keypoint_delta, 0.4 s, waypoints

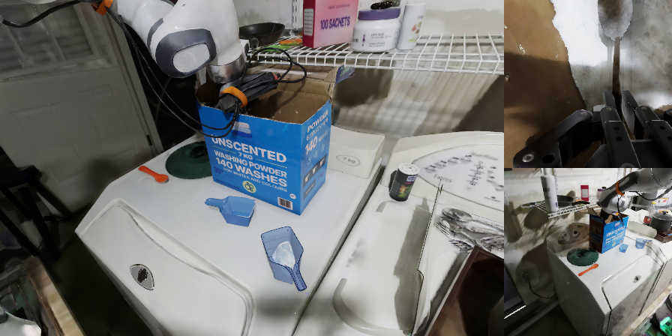R -58 289 660, 6 91 41, -88 24 -40, 9. Camera 442, -5 57 82, 100 9 0

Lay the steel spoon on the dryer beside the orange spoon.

R496448476491503497507498504
